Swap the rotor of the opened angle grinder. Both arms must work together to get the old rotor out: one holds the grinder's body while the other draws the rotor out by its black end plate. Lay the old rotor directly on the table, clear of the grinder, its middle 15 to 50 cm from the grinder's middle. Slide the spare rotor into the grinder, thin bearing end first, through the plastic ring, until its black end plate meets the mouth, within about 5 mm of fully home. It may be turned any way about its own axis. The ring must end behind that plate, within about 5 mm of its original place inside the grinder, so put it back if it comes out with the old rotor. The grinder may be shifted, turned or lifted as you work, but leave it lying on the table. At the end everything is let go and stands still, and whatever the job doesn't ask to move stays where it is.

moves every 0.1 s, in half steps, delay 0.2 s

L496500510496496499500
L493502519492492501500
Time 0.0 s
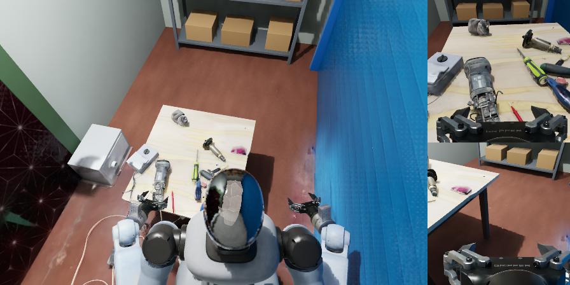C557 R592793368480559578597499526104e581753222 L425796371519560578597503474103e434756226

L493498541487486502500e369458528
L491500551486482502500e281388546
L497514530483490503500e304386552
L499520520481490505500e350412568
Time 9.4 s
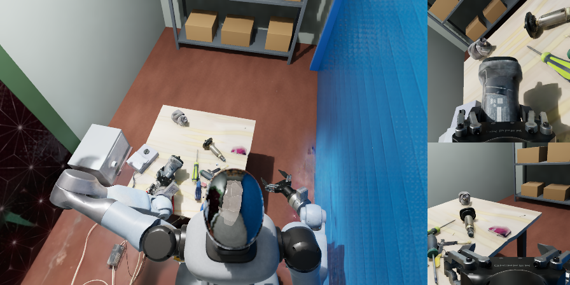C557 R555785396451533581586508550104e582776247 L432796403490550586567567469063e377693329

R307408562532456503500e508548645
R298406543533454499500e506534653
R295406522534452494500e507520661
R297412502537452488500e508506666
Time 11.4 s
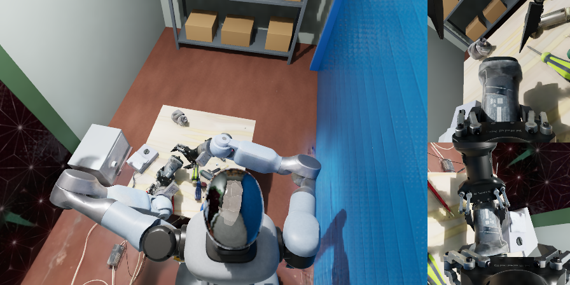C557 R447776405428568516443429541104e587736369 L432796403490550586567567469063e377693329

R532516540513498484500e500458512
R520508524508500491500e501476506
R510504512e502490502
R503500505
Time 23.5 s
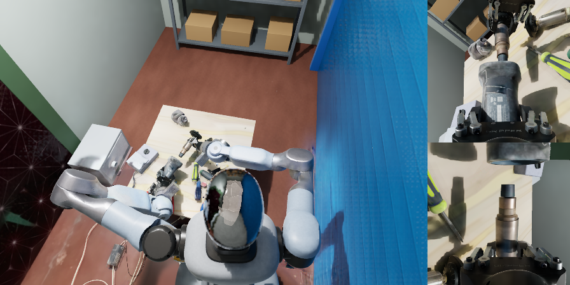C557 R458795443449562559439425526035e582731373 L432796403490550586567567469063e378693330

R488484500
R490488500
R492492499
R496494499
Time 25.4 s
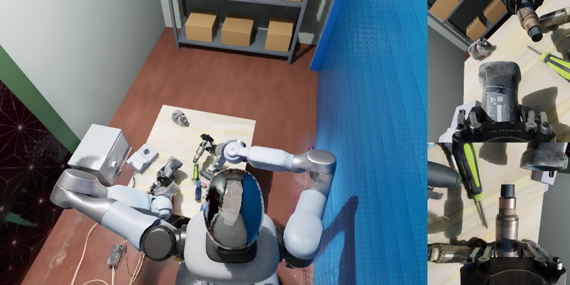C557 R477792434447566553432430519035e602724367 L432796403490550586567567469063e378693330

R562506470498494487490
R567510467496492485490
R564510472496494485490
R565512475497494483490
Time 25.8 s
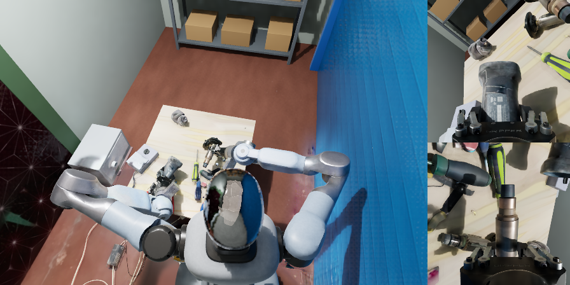C557 R490793428450571550425436516035e611719362 L432796403490550586567567469063e378693330

R566516469495494481490
R564516472495496481490
R564516472495494481490
R568516469495494479490
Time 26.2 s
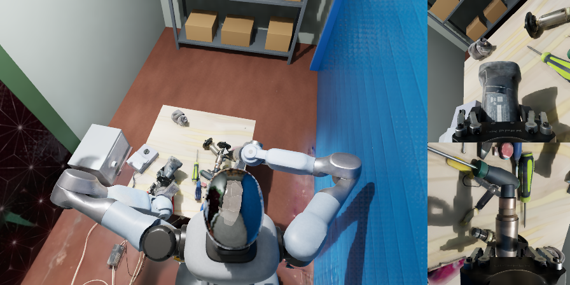C557 R502795422456578546417445514035e618714358 L432796403490550586567567469063e378693330

R567516475495496481490
R559524474494496479490
R563536474494498475490
R546530479495498481490
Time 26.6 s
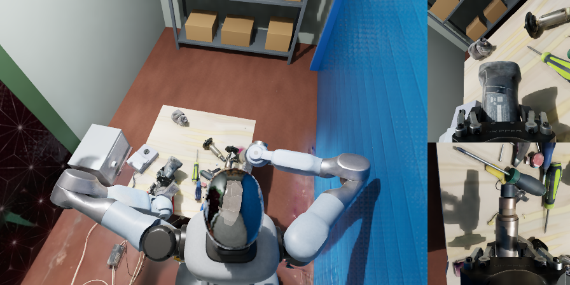C557 R514798417466584541410458512035e621710355 L432796403490550586567567469063e378693330

R529538487495500483490
R519546495495502481490
R513544494496502485490
R511540496496504487490
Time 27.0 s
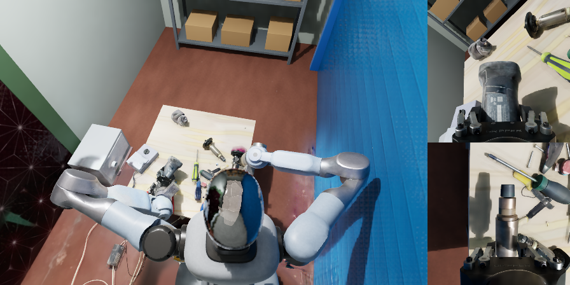C557 R522804414477589539405471511035e620709356 L432796403490550586567567469063e378693330

R513538498496504487490
R507534497495502491490
R511528498497504491490
R511520498497504493490
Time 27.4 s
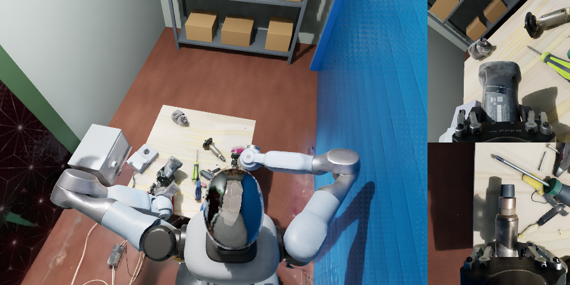C557 R522810413485591537403479512035e615710360 L432796403490550586567567469063e378693330

R507518497
R511520498
R509522495
R509522495
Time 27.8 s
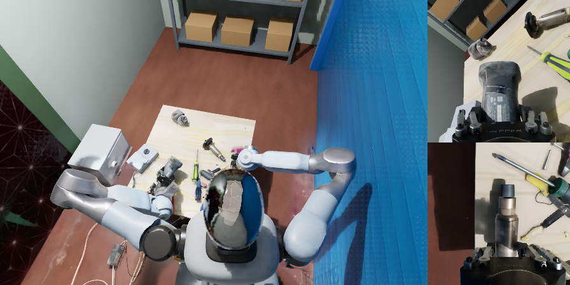C557 R522812414487592537403481514035e613711362 L432796403490550586567567469063e378693330

R507520497
R509516497
R507512497
R509508497
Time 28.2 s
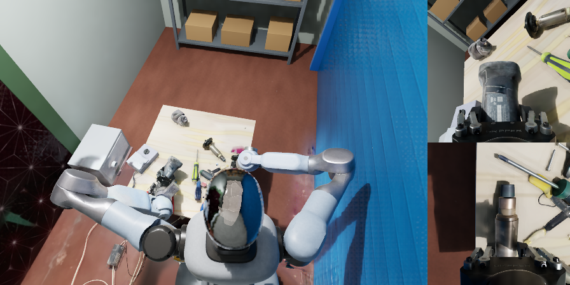C557 R522815414487592537403481514035e612713362 L432796403490550586567567469063e378693330

R507508497
R509508497
R509508495
R507506497
R507506497
R505506497
R505506497
R505504497
R505504497
R505504497
R505504497
R505504497
R503504496
R503504496
R503504496
R503504496
R503504496500500498520
R503504496500500498520
R501504496498498500518
R493494503500498502506
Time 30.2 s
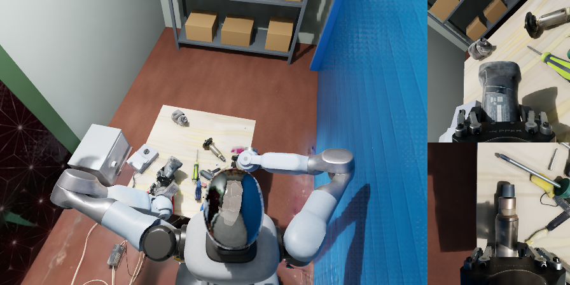C557 R523816413489592537403482515042e612713362 L432796403490550586567567469063e378693330

R495494505
R497494506
R497496504
R499480496
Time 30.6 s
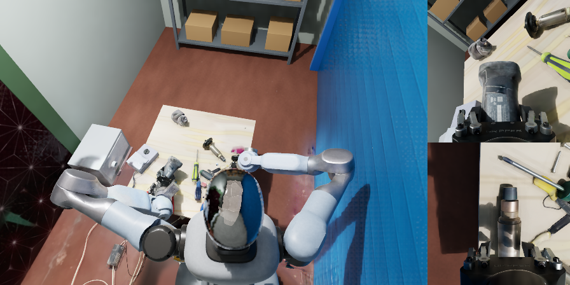C557 R524817413489593536403483514053e612713362 L432796403490550586567567469063e378693330

R502466488
R505446483
R506436477
R504438478
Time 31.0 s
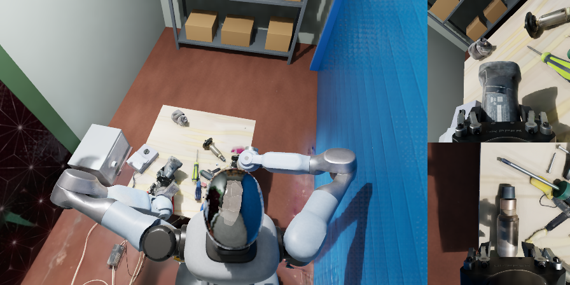C557 R524812412489593536403482514053e614711361 L432796403490550586567567469063e378693330

R489440494502486502500 L500500502502502498490
R480436511502474502500 L497500504505504497490
R472458536503468505500 L493504503505504495490e487508471
R467486551503466505500 L494504501505504495490e487508471
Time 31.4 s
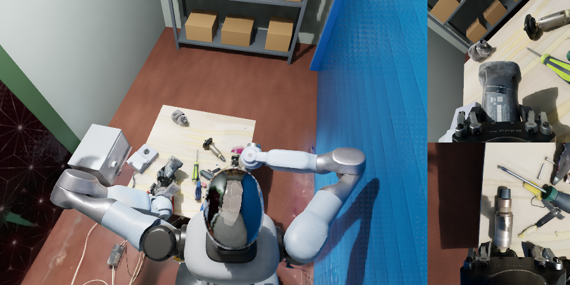C557 R523800409486592535402482508053e617705359 L433796403491549587568567469063e377693329

R468506557502466502500 L494504499
R466508559501466504500 L498504498
R468508559501466504500
R470512558502466502500
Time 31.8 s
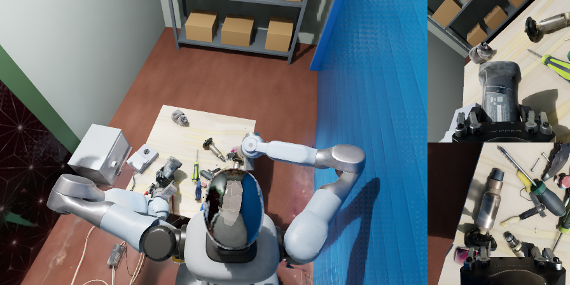C557 R515796418473591531404478481053e615703361 L432797403494547588569566469063e376694326

R466512557502466502500
R468512559499468504500
R470510558499470504500e444480533
R475510552502474502500e442468531
